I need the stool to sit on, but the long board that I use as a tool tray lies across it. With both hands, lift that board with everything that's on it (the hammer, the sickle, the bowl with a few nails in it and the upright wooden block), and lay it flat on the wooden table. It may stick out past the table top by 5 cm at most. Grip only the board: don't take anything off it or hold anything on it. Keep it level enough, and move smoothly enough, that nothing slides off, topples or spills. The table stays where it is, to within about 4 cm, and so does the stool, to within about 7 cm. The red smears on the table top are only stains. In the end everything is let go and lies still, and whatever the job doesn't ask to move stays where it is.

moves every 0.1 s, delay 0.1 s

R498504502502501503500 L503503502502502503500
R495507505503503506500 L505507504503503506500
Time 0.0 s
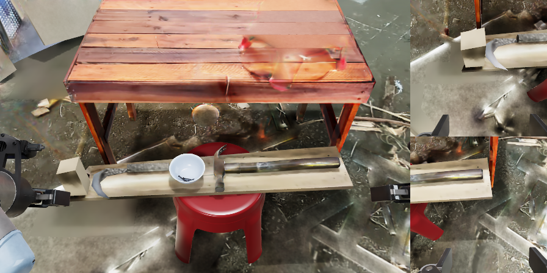C549 R596657345499588547600501500088 L415659344501589546600500499087

R493512507505505509500 L509511506505505509500
R491514509506506511500 L511514508507506512500
R490516511507507513500 L512515509507507513500
R489517511508507514500 L513516510508508514495
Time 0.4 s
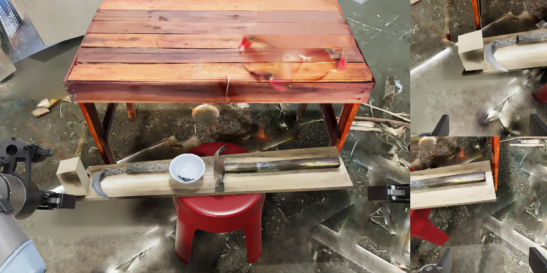C549 R595659346495586550600507497088 L417661345497587549600506496087

R489518512508507514500 L513517510508508515495
R489518512508507514500 L514517510508508515495
R489518512508507514494 L514517510508508515490
R489518513508507514494 L514517510509508514495
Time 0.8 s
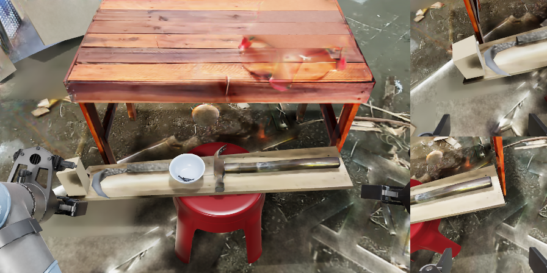C549 R592664350488581557597521491088 L420666348489582556597521489082

R489518513508508514494 L514517510509508514500
R491513510506506511490 L511513507507506511500
R492513510506506511500 L511513507506506511500
R491513510506506512500 L511513507506506512500
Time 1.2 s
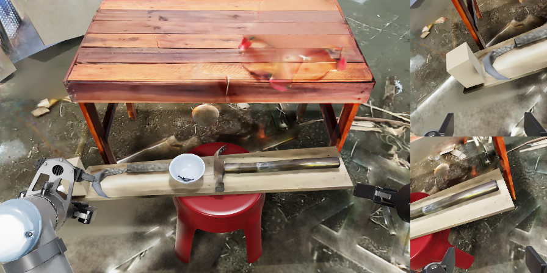C549 R590668352483577562594530488082 L423669350484577561594531485079

R491515511507507513500 L512514508507507513500
R493513509505505510500 L510511507506506510500
R492514509506506511500 L510512507506506511500
R492514510506506511500 L511513508506506511500
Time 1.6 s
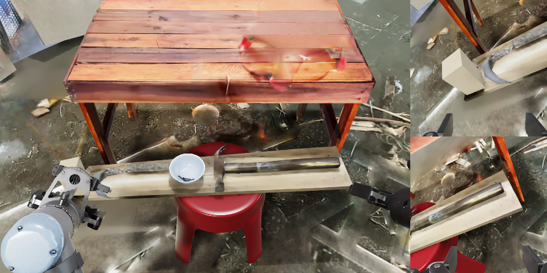C549 R588671355480572567590540485078 L426672352480572566590540483080

R491515511506507512500 L512515508507507512500
R492512509505505510500 L510512507505505510500
R492513510505505511500 L510513507506506511495
R491514510506506511500 L511513507506506511495
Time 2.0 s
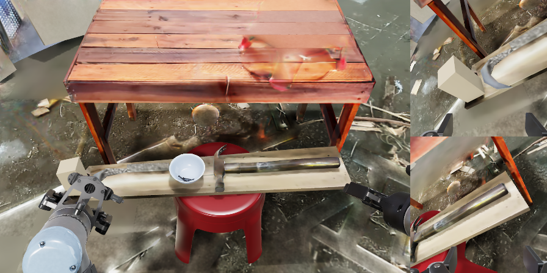C549 R586674357477566571585549482078 L428675354477567571585549481080

R491516512507506512500 L512514508507507512495
R493513509505505510500 L510512506506506510490
R493513510506506511500 L511513507506506511495
R492514510506506511500 L511513507506506511500
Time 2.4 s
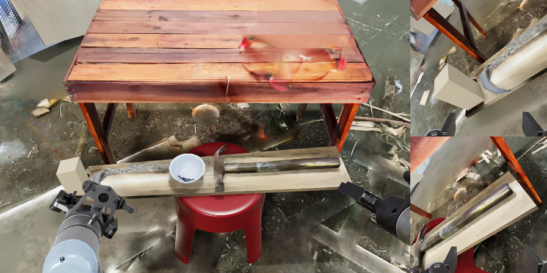C549 R584677360474560576579558481078 L431679355475560576578559479075

R491515511507507513500 L512515508507507513500
R493513509505506510500 L510512507505505510500
R492513510506506511494 L511512507506506511500
R492514510506506511494 L511513507506506511500
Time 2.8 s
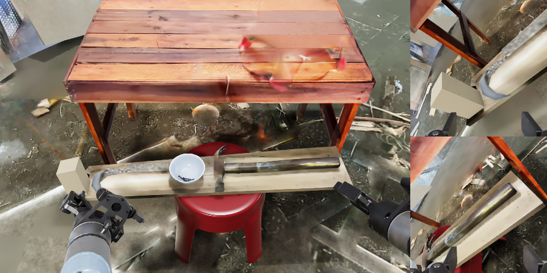C549 R582681363473553580572566480078 L433682357473554580571567478073

R491515511507507513494 L512514508507507513500
R491517512507508514490 L513516509508507514500
R490517512508508514500 L514517509508508514500
R490518512508508515500 L515517509508508514500
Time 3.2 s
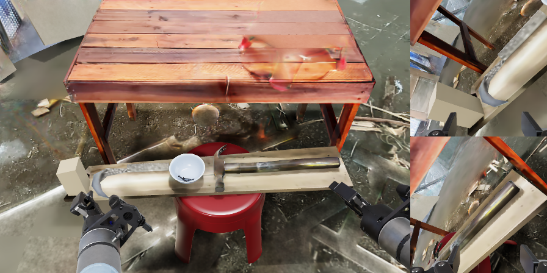C549 R580684365473547584565574480072 L436685359473547584563574479073

R490518512508508515500 L515517509508508515494
R491518511508508515500 L515517508508508515494
R491518511508509515500 L515517508508508515494
R491518511508509515500 L515517508508508515490
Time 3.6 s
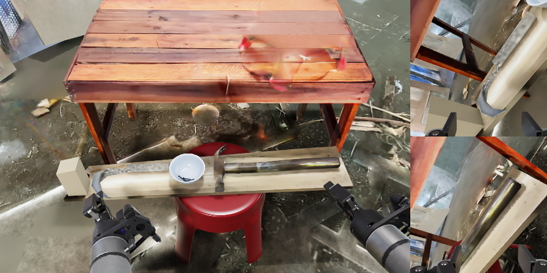C549 R577688368474537589554582481068 L439689362474538589552583480072

R491517511508509515500 L515517508508508515495
R491517510508509515500 L515517509508508515500
R491517510508509515500 L515517509508508515500
R491518510508509515500 L515517509508508515500
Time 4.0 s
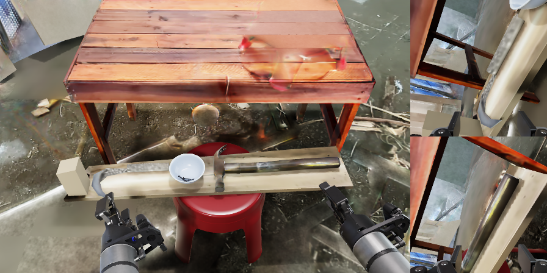C549 R575693372477527594540590484068 L443693364476527593539591483064

R491517509508508515500 L514517508508508514500
R493514507506506512500 L511513506506506511500
R494513506506506511500 L511512506506506510500
R494512505506506510500 L511511505506506510500
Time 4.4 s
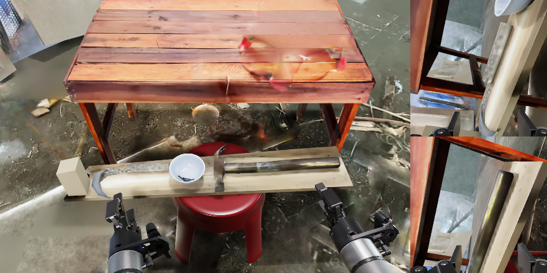C549 R573696374480519596530595487068 L446697366478520596529595487066

R494512505506506510500 L511511506506506510500
R494512505505506510500 L511511506506505510500
R495510504504505508500 L509509505505504508500
R495509504504505508500 L508509505504504507500
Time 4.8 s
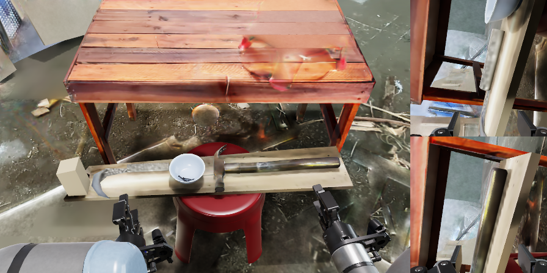C549 R572699375484513598521597490068 L448699368481514597520597490066

R496508504504504507500 L508508504504504507500
R496508504504504507500 L507508504504504507500
R496507504504504507500 L507507504503504506500
R496507504504504506500 L506507504503503506500
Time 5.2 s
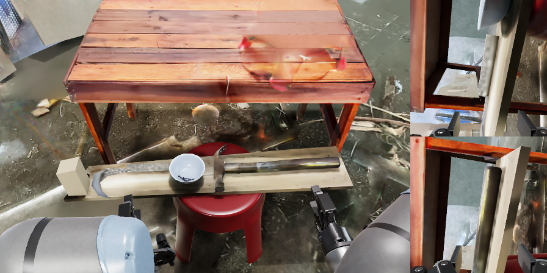C549 R571701376487509599515599493068 L450701369484509598514599493066

R496506503503503506500 L505506504503503505500
R496506503503503505500 L505505504503503505500
R497505502503503505500 L505505503503503505500
R497504502502502504500 L504504503502502504500
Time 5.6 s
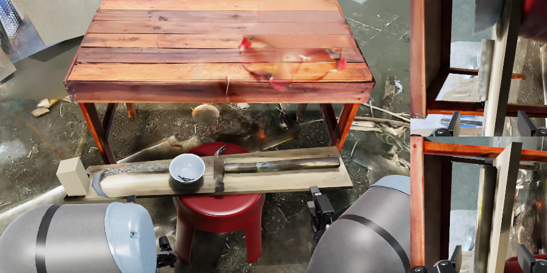C549 R570703376489506599510599495068 L452703369486506599510599495066

R498504502502502504500 L503504502502502503500
R498504502502502503500 L503504502502502503500
R498503502502502503500 L503503502502501503500
R498503501502502503500 L503503502501501503500
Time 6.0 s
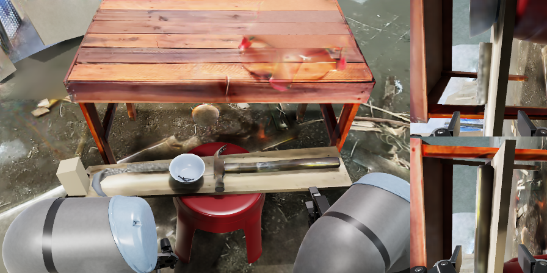C549 R569704377491504599507600497068 L452704370488504599506600497066

R498503501501501503500 L503503502501501503500
R498503501501501503500 L503503502501501503500
R498503501501501503500 L503503502501502503500
R498503501501501503500 L503503502502502502500
